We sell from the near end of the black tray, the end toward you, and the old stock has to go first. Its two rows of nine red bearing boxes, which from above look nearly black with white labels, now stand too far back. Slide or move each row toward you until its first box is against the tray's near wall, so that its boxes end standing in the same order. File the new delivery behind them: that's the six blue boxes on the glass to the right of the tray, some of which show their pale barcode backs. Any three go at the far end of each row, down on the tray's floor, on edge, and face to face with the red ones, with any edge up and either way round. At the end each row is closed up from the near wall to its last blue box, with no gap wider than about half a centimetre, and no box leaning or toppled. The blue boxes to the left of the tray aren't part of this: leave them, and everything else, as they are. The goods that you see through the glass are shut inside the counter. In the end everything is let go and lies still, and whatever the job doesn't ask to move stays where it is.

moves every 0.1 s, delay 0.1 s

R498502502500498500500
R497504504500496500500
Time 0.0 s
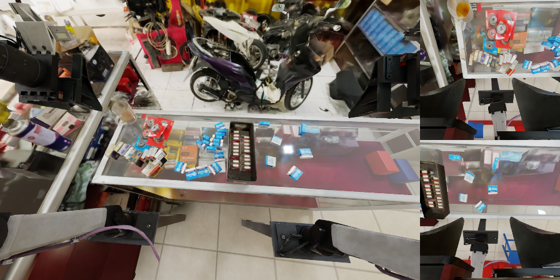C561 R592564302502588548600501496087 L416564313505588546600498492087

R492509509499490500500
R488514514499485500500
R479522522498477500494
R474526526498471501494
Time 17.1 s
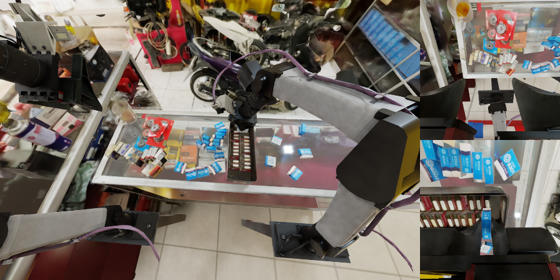C561 R528617328465593507511497599015 L416564313505588546600498492087

R504490505503500500490
R504490505503500500490
R504490505503500500490
R504490505503500500490
R504490505503500500490
R503490505503500501490
R500490505503500501490
R499490504503500501490
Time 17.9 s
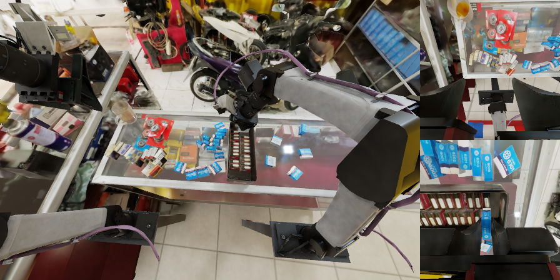C561 R529617328465594507511497599015 L416564313505588546600498492087

R499490504503500501490
R499490504503500501490
R499495508503500500490
R499501512503500499490
R498500518506500499490
R497500522507500500490
R498508517505500499490
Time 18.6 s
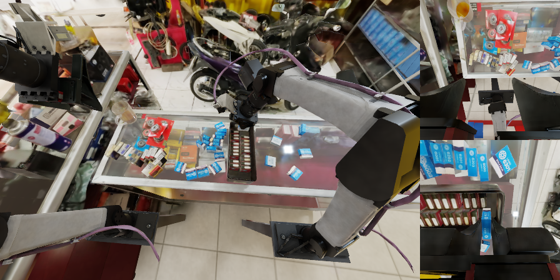C561 R529618331466594510511493599015 L416564313505588546600498492087

R500515512503500499490
R500522506
R501528499498500499490
R501528496496500499490
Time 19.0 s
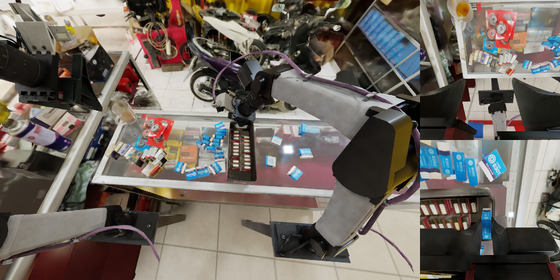C561 R528621334465593514511489599015 L416564313505588546600498492087

R501526495495500500490
R499514498498500501490
R498504500500500501490
hold
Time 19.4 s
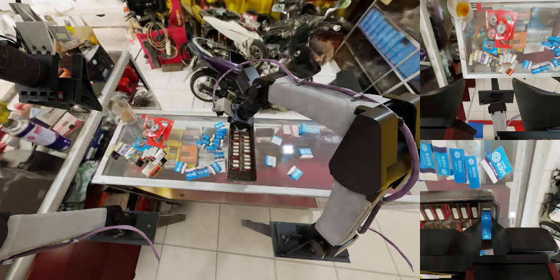C561 R528625334466593512511491599015 L416564313505588546600498492087

hold
hold
hold
hold
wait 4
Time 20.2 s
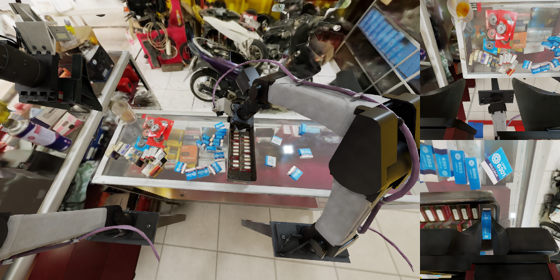C561 R528625334465593512511492599015 L416564313505588546600498492087

hold
R501503501498501500490
R502506501495501501490
R502511499490501501490
R501514497486501502490
R499510497485501503490
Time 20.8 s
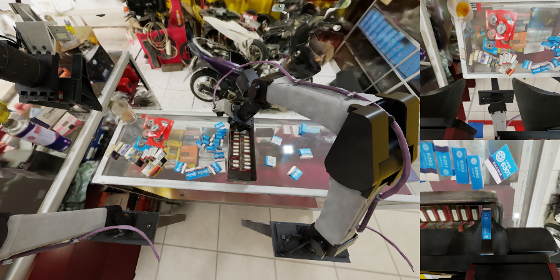C561 R528628332465594503512501599015 L416564313505588546600498492087

R498505497485500504490
R497503493487500504490
R495503489488500504490
R491498480492499503490
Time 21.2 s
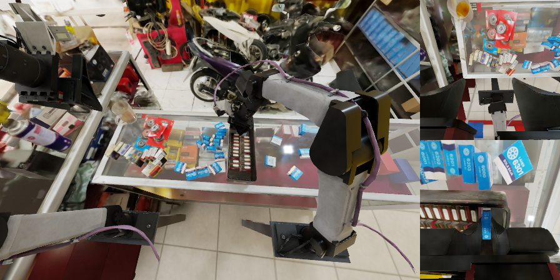C561 R528629329463592490512515598015 L416564313505588546600498492087

R488494472494498503490
R489493466494498503490
R489490462494499503490
R488490462493499503490
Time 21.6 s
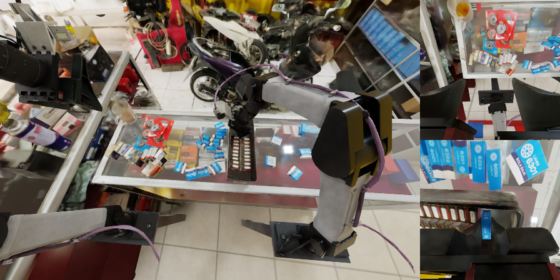C561 R528630324463592487511518598015 L416564313505588546600498492087

R489490462493500503490
R489490466493501503490
R489490468493501503490
R490490476494501503490
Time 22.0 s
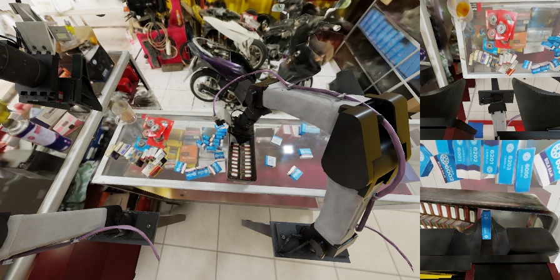C561 R527630316463592484510521597015 L416564313505588546600498492087

R490490481495501503490
R493490489499501502490
R494490493502501500490
R493490502508501499490
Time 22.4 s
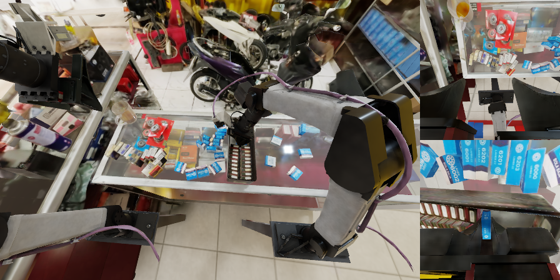C561 R527630315463592485511521597015 L416564313505588546600498492087

R493489510513501499490
R488491510515501498490
R485493505514501497490
R488503497508501496490
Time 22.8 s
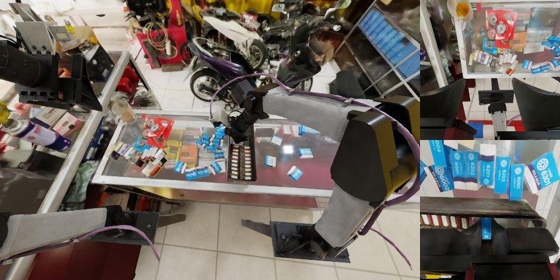C561 R522630321463593500510504599015 L416564313505588546600498492087

R495512493501501496490
R497511491498501498490
R497510490497500498490
R497510490497499498490
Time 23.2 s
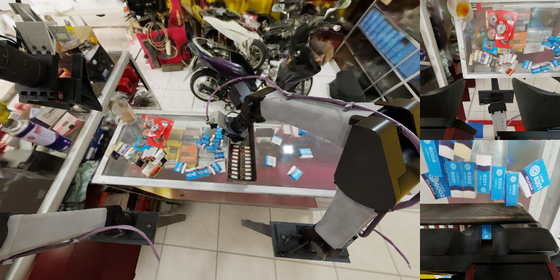C561 R522631321464593505512499599015 L416564313505588546600498492087

R497510490497499498490
R497510490497499498490
R497510490496499498490
R497510490496499498490
R497510490497499498490
R497510490497499498514
R497510490496499498513
R497510490496499498511
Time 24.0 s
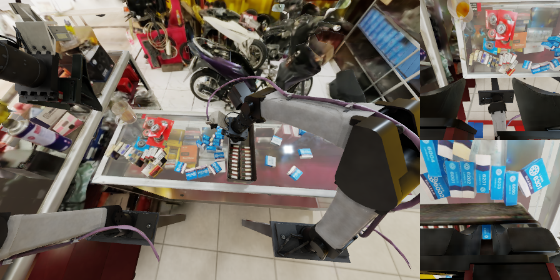C561 R522631322465593506513498599027 L416564313505588546600498492087

R495508489496499499500
R495508489496499499500
R495508489496499499500
R495503490497499500500
R494498491498499500500
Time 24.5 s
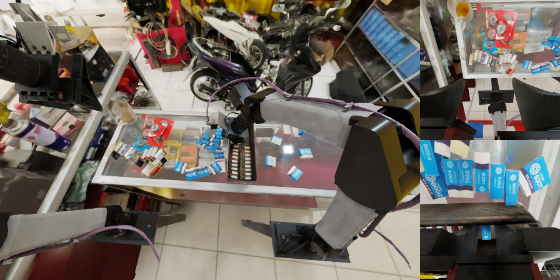C561 R523632321465594506513498599027 L416564313505588546600498492087

R493484493501499503500
R492470496505499505500
R491453497507499506500
R491438500509499507500
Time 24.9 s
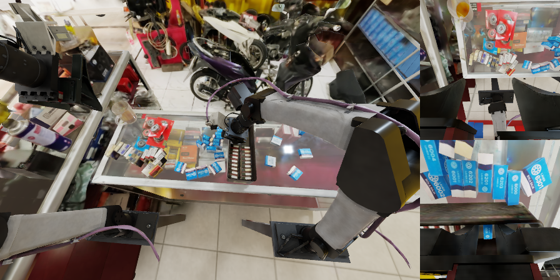C561 R522628321464593508511496599027 L416564313505588546600498492087

R504438504507506505500
R513440510506513504500
R533454513503525503506
R551467518503536502506
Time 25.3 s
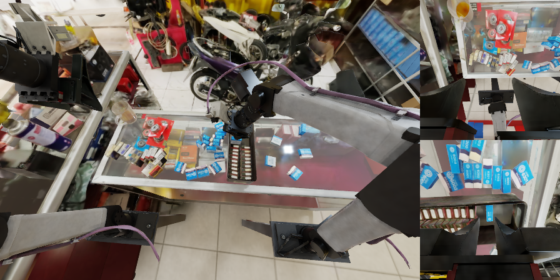C561 R524615320462592513519494598029 L416564313505588546600498492087

R567476519501545501508
R573484514499548500505
R576489511497550500508
R576490510497551500505
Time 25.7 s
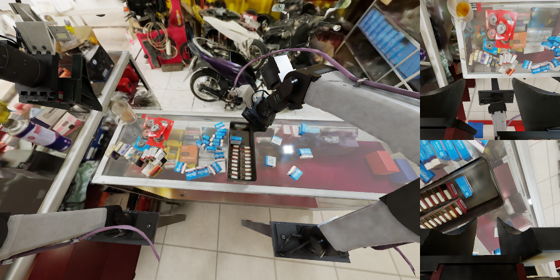C561 R546611327472592528561495579039 L416564313505588546600498492087

R576489510498551501507
R576488509499551501505
R576487509499551501508
R575486510500551501505
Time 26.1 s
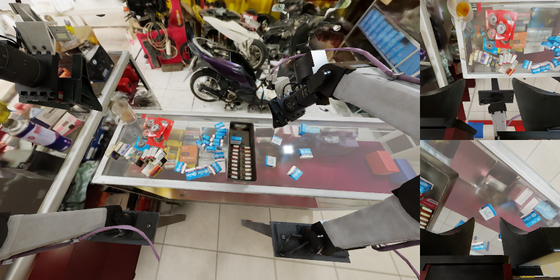C561 R571611330489593535593497538048 L416564313505588546600498492087

R571485512500549501507
R569488514500547501500
R560493511500542502505
R553494510500537501500
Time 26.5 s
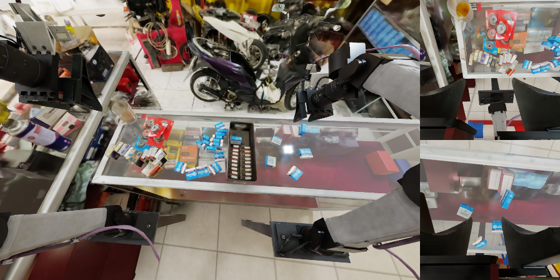C561 R592610333504593535600500491056 L416564313505588546600498492087

R535506508500526500500
R522519509501517499500
R512522506501509499500
R507523497497506500500
